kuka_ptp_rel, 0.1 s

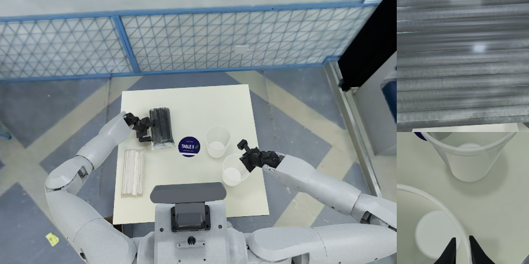R joints -43 -85 73 130 -75 -37 -6, 409 -240 195, 36 41 -84, 68 -73 -6, 12. L joints 58 46 -85 -70 20 14 55, 638 234 31, 3 -41 -91, -100 -6 -1, 89. Camera 29 -25 1386, 41 -1 -91, -5 -100 -1

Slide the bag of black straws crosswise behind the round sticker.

R: GRIP(0.0)
L: PTP_REL {A1 -1.47, A2 0.60, A3 1.12, A4 -2.98, A5 1.94, A6 4.95, A7 -3.79}
L: GRIP(90.0)
